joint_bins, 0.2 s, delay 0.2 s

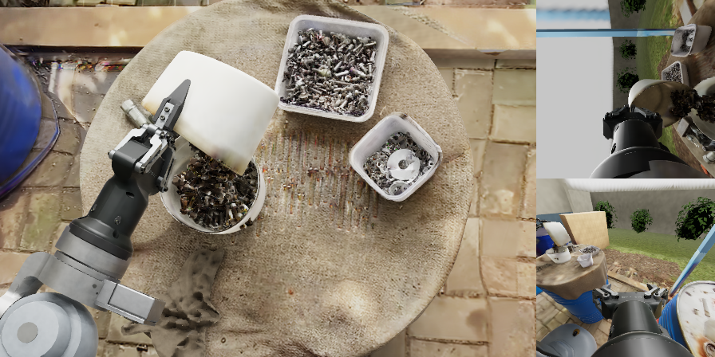R joints -143 47 111 122 54 -30 -48, 309 -457 214, 76 31 -57, 39 -92 2, 102. L joints 100 -1 -41 -130 11 20 -11, 533 205 282, 91 -41 -7, -6 5 -100, 4. Camera 299 4 881, 22 17 -96, 3 -98 -17

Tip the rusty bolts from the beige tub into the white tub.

128 128 128 128 128 128 128 255 137 116 125 128 141 124 119 0
